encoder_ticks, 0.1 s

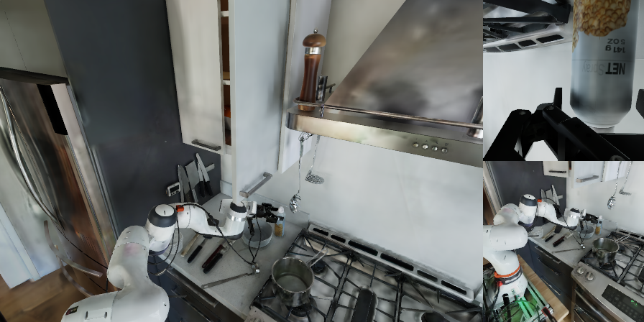R joints -125 -85 109 -79 -17 161 104, 865 43 143, 72 -64 -26, 66 75 -1, 76. Camera -64 -490 988, 67 60 -44, 66 -75 0
623,1077,3291,1148,1853,3884,3232,76

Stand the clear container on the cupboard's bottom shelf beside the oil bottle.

676,1088,3285,1088,1849,3889,3241,76
